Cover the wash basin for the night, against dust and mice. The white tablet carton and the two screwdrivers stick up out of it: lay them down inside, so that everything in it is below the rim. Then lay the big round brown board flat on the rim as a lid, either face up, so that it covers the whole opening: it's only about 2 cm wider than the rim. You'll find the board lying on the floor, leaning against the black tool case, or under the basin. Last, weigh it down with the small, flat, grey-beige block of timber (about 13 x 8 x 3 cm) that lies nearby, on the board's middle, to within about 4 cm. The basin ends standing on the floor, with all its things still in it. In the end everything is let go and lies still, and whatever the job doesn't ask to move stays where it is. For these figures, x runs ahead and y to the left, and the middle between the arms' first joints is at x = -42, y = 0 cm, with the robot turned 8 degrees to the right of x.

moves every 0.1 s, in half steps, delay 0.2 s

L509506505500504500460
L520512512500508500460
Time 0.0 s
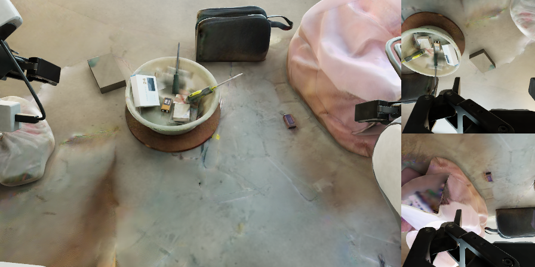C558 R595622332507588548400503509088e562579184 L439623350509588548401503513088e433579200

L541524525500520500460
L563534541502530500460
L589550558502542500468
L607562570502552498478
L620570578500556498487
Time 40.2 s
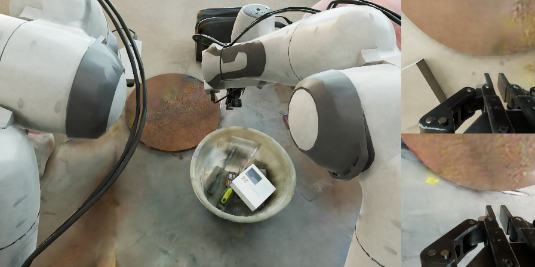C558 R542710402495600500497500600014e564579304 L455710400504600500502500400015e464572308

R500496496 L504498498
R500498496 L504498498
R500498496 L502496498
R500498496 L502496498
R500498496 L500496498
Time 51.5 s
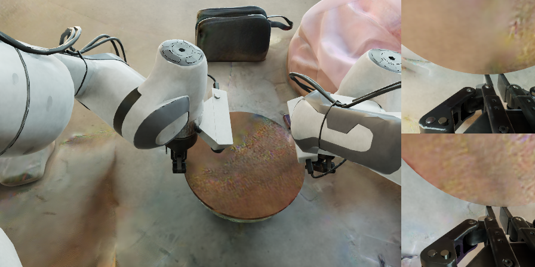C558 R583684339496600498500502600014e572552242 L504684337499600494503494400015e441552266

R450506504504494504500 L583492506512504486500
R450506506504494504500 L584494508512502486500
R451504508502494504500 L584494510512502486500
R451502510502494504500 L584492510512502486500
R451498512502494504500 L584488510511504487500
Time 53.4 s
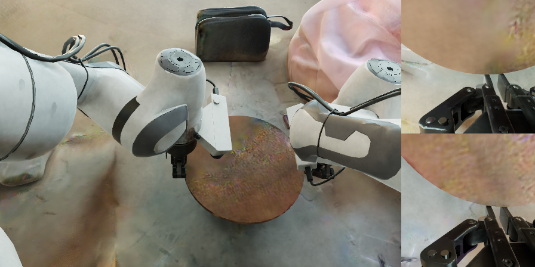C558 R583686338496600499499501600014e573552242 L505687336499600495503495400015e441552266

R457514513502496504500 L590502512511502487500
R457516513502494504500 L592502511511502487500
R459516513501494506500 L592504511511502487500
R459516511501494506500 L592502511509502487500
R457516511503496506500 L590504512509502487500
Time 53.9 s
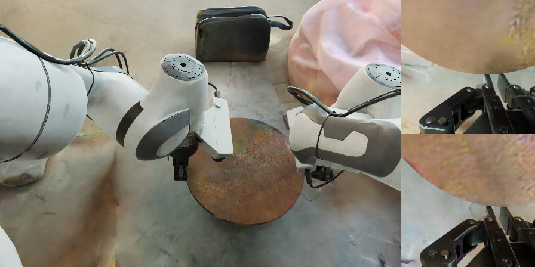C558 R584689338496600499499501600014e573552245 L506690336499600496503496400015e444553268

R455518513502496504500 L590506512509502489500
R453516514502496504500 L588504512511502489500
R451516512502494504500 L588504512511504489500
R451516512502494504500 L590506514511502487500
R449516510502494504500 L590504514509502487500
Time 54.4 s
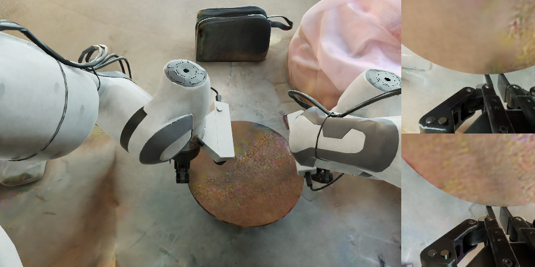C558 R585693338496600500500500600014e573552248 L506693335498600496503496400015e447553270

R449518510500494504500 L590506514509502487500
R500500500500500500500 L500500500500500500500
hold
hold
hold
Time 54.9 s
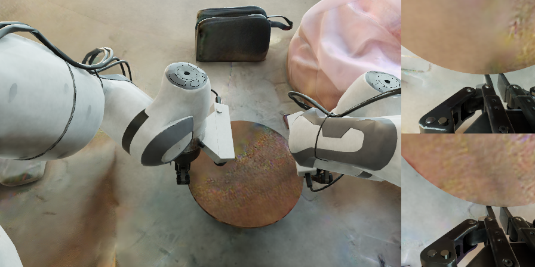C558 R585693338495600500499500600014e573552249 L507694335499600495504495400015e447553270

R504500500 L496500500
R508500501 L492500499
R518488502 L482488500
R527478505 L472478499
R543456503 L457464507500504500500
R554434500 L445454515498506502500
R573410491 L434454538498514502540
R586394482 L430460559496522502540
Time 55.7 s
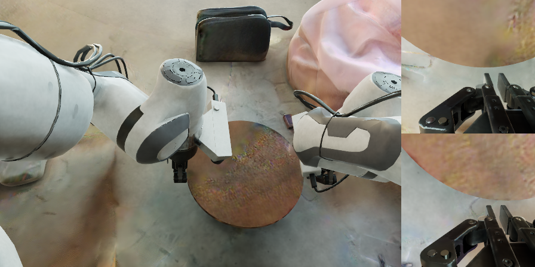C558 R588692337494600500500500600014e574552247 L504691336499600495504495400015e445553269

R601390468501498494500 L426480591495532505540
R612392457501498494500 L425500618493538507540
R607404453501498492500 L424520640491544509540
R600416456499498492500 L425538652489548511540
R576434465499496494500 L428550660487548512535
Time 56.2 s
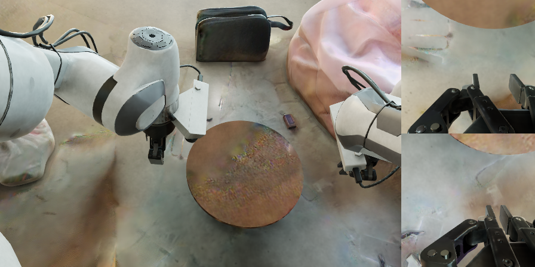C558 R605675332495600501501499600014e573553233 L490685349499600494487494401054e442553270

R559450475497496494500 L432554661488548514525
R541468487497498494500 L433556665488548514517
R529478493497498494500 L433556665485550512508
R524486497497498494500 L433556665485550512500
R522488497495498495500 L433556665485550512500
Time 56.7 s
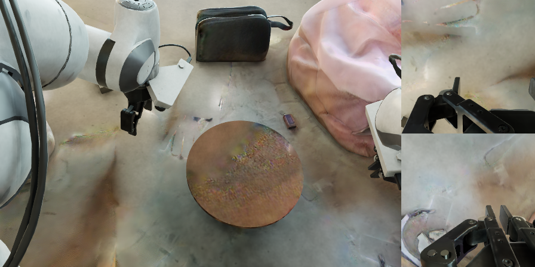C558 R613667327495600502500498600014e571554225 L478689372493599491462489408088e454557284

R522488497495498495500 L435556665485550510500
R522488497497498494500 L439558664485550508500
R518488500 L441560664485550508500
R512492501 L441562664485548508500
R506496501 L441564662485548506500
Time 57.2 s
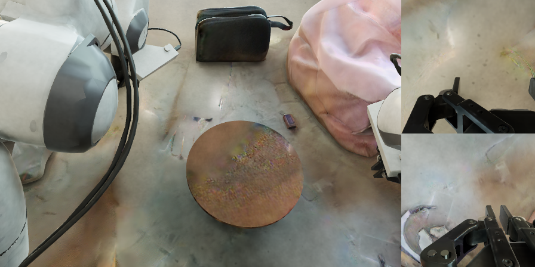C558 R615666327497600501499499600014e571554225 L462696402483598488436480426088e463571306

L443564662485548506500
L449562647487544506500
L455558634489540505500
L470552604489534505500
L480546583490528503500
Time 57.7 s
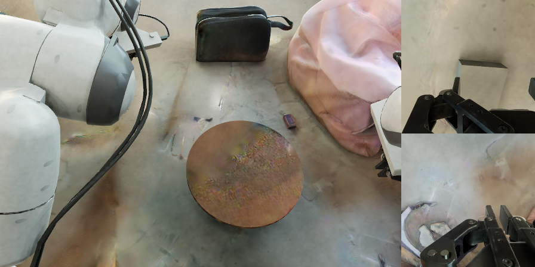C558 R615665327498600500499500600014e571554225 L450701426477597488420474446088e463588323

L492538555492518503500
L498530536494512503500
L503526522496510502500
L506524513496508502500
L505524509496508502500
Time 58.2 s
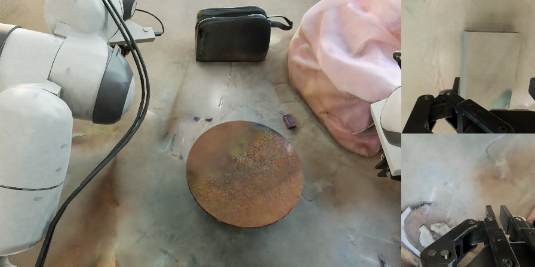C558 R615665327498600500499500600014e571554225 L446704435475596488416472454088e461599331

L503522508496506502500
L501514508
L499506506
L498498504
L500494502
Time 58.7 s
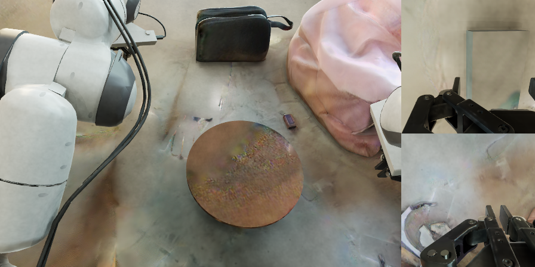C558 R615666327498600500499500600014e571554225 L447708436474596486415470457088e461602332

L502494498
L502496496
L502498496
L501500494
L501500494
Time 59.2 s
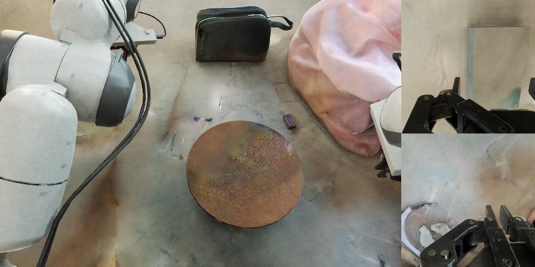C558 R615666327498600500499500600014e571554225 L447707437474595487415470457088e461603333

L502498496
L500498496
L500498496
L500498496
L500498496
L500498496
L500498496
L500498496
L500498496
L500498496
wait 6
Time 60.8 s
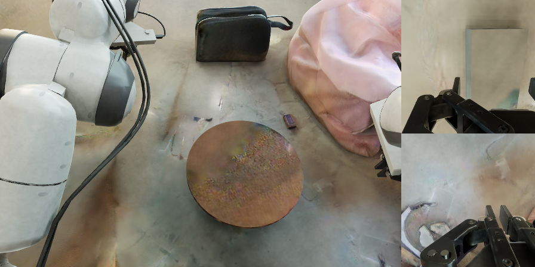C558 R615666327498600500499500600014e571554225 L447707436474595486415470457088e461603332

L502508500
L502516500
L502526500
L500536502
L492534503
L486530504
L474524503
L466516500
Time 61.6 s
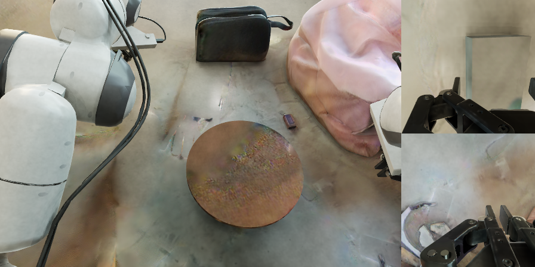C558 R615666327498600500499500600014e571554225 L447710434474595484415470458088e461603332

L459510497506500499500
L457504495506500497500
L461502497509500491500
L468502498512502482500
L473508497513502476500
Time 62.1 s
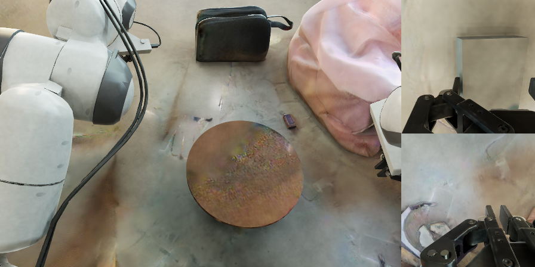C558 R615666327498600500499500600014e571554225 L442713432474596486415471457088e459600332

L479512496515500470500
L483514496515498470500
L485516496515498470500
L485518496513498474500
L488522497513498476500
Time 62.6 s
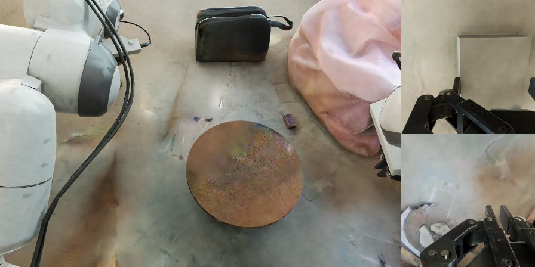C558 R615666327498600500499500600014e571554225 L440714432487599493411486456088e455595330

L488520497510498481500
L488520497508498483500
L488516499507498487500
L486512502505498491500
L486510504505498493460
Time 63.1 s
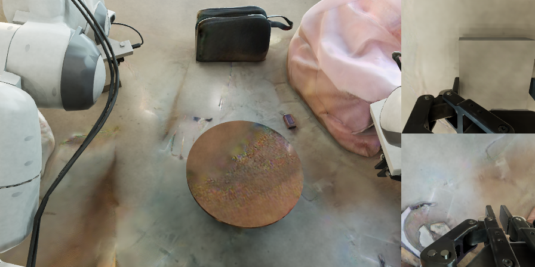C558 R615666327498600500499500600014e571554225 L440716431497600498410496456088e451592329

L486508504504498496460
L484508502504498496460
L484510504504498496460
L484498502502498498460
L486486502502498500460
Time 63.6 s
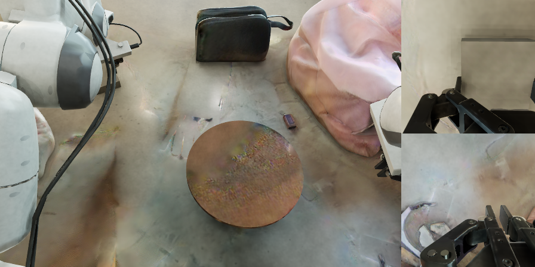C558 R615666327498600500499500600014e571554225 L441716431500600499410499456083e450591329

L497452494
L509420487
L529380474
L548350460
L562336442
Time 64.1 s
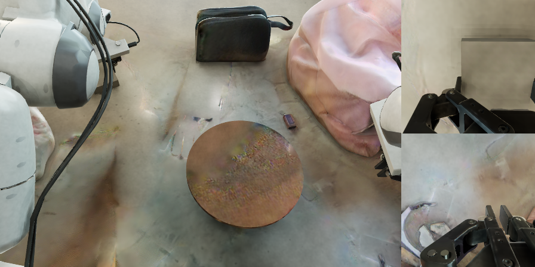C558 R615666327498600500499500600014e571554225 L440712430501600500411500455083e450588326

L566332432
L569352419496496504490
L572372413496494504490
L583410402496494504490
L592440394499494506490
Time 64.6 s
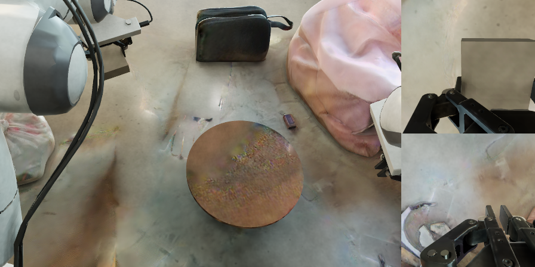C558 R615666327498600500499500600014e571554225 L455685421503600501410503457083e452572311

L604464389499494506490
L610476388501494506490
L614478392504494504490
L613478398506494503490
L613478400506494503490
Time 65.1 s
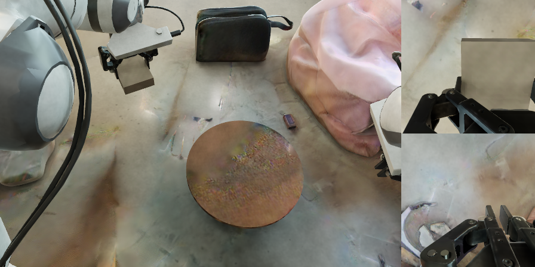C558 R615666327498600500499500600014e571554225 L477680400501600497409500458083e454562296

L612476404506492503490
L614476406508492503490
L614476408508492501490
L616476410508492501490
L616476412508494501490
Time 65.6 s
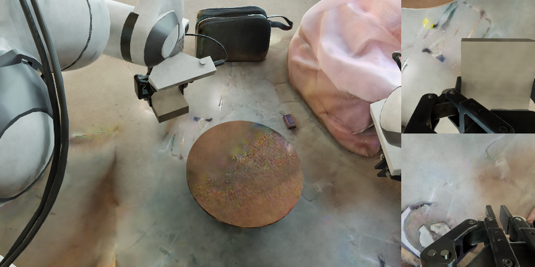C558 R615666327498600500499500600014e571554225 L500680378500600497409499458083e455558285

L617476414508494501490
L619478415508492501490
L621478417508492501490
L621480419508492499490
L616486428508492499490
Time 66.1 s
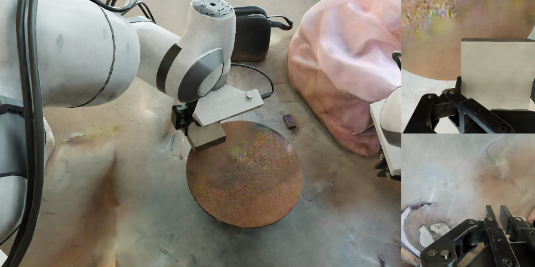C558 R615666327498600500499500600014e571554225 L522680357500600497409498458083e457556278

L611492435508492499490
L593502453508492499490
L581514466506492499490
L559524489506492499490
L545530507506492499490
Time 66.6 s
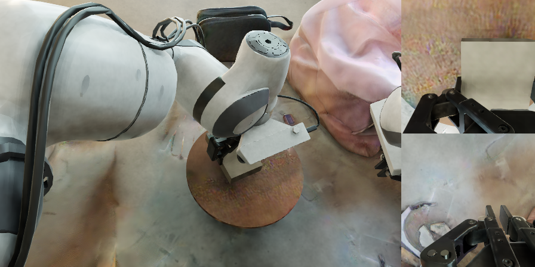C558 R615666327498600500499500600014e571554225 L540681339500600497409499458083e461556276

L532524518506494499490
L525518525506494499490
L523506525506494499490
L523496525506494497490
L523492525506494497490
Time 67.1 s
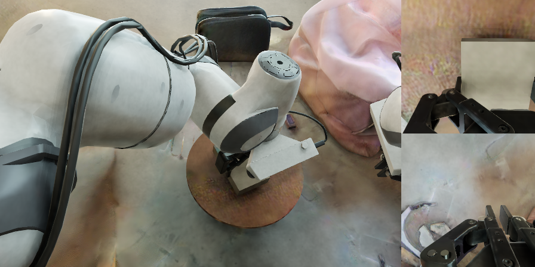C558 R615666327498600500499500600014e571554225 L543686337499600497409498458083e464557277

L523490523506494497490
L521490524506494497490
L521490524506494499490
L519490522506494499490
L516492518
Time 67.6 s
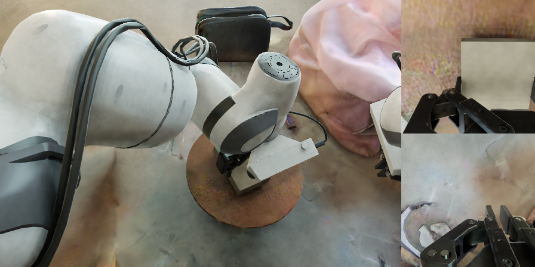C558 R615666327498600500499500600014e571554225 L543687338500600499410499457083e464557278

L514496512
L507500509
L502502504
hold
hold
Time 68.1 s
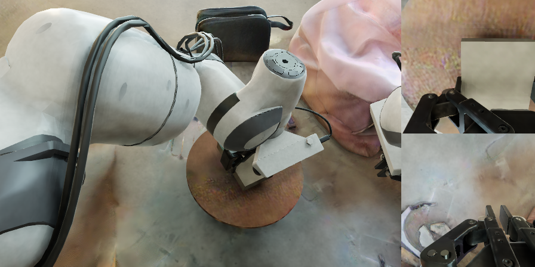C558 R615666327498600500499500600014e571554225 L546685340500600501411500455083e465558278

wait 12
L496504498
L496510498
L496518498
L496528498
L496530498
L498532500
L500526502
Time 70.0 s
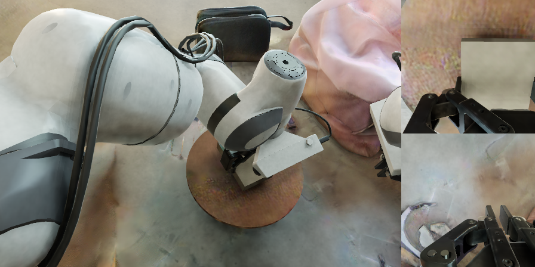C558 R615666327498600500499500600014e571554225 L545687340499600500411499455083e466558279

L502522502
L502518504502500498514
L504514504502500496505
L504506504502500496505
L504500504
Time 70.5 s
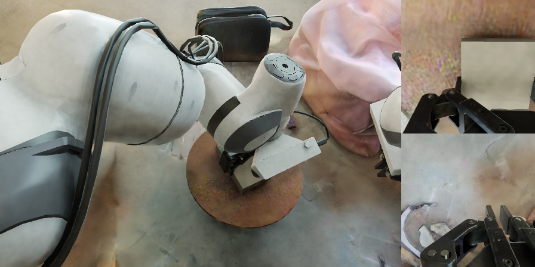C558 R615666327498600500499500600014e571554225 L545688339498600500411498455085e466558280

L498480502
L496462504
L480438514
L462422523
L434414540
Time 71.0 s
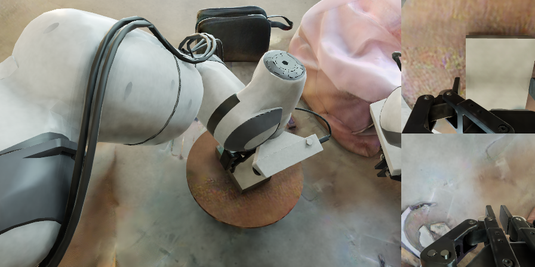C558 R615666327498600500499500600014e571554225 L546684341501600502411501455088e464557278

L414414554
L395416567494502501500
L388420572494502501500
L395428565494504501500
L408436557492504499500
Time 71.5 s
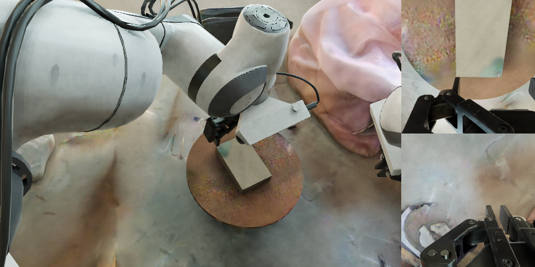C558 R615666327498600500499500600014e571554225 L531667353500600503412501453088e455554273

L432454538492504499500
L453468526492504499500
L477486509492506499500
L494498499494506499500
L501504494494504499500
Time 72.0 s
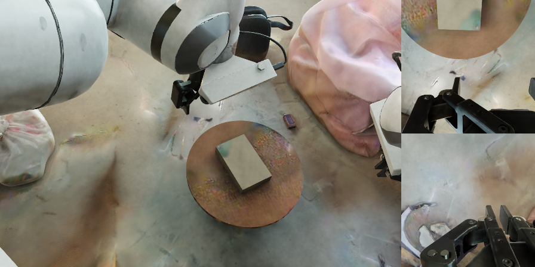C558 R615666327498600500499500600014e571554225 L518658362499600503412501453088e450553270

L501506492494504499500
L501506492494504499500
L501506492494504499500
L503506494494504499500
L504504496494502499500
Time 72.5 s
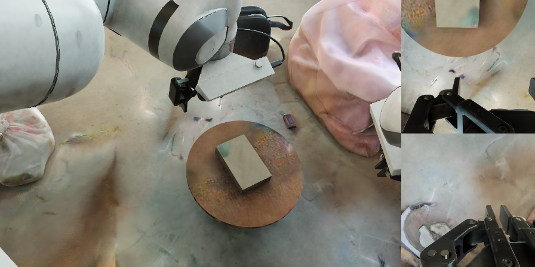C558 R615666327498600500499500600014e571554225 L517657363499600503411501454088e449553270

L504504498
L504504502
L504502504
L504502504
L502502504
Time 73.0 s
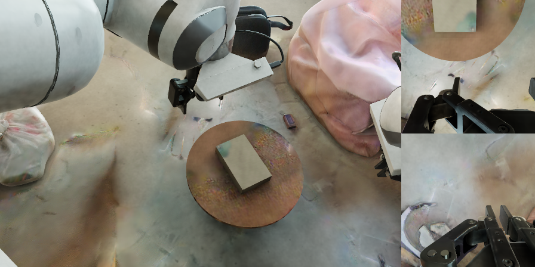C558 R615666327498600500499500600014e571554225 L517657362500600500411500455088e449553270

hold
hold
hold
hold
hold
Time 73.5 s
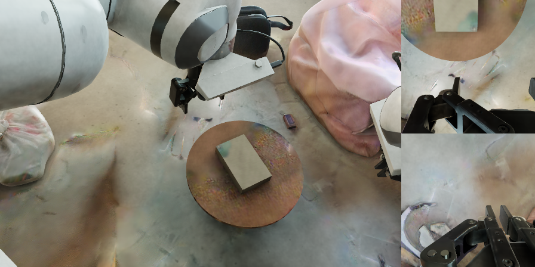C558 R615666327498600500499500600014e571554225 L517658362500600500411500455088e450553271

hold
hold
hold
hold
hold
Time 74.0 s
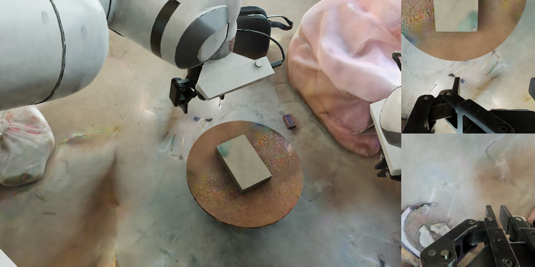C558 R615666327498600500499500600014e571554225 L517658362500600500411500455088e450553271

hold
hold
hold
hold
hold
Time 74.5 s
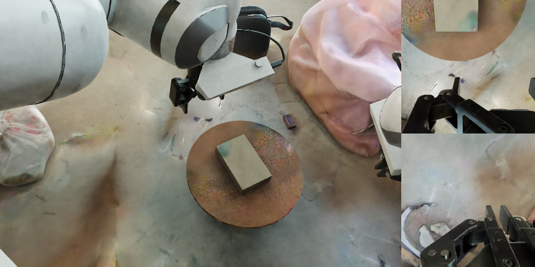C558 R615666327498600500499500600014e571554225 L517658362500600500411500455088e450553271

done
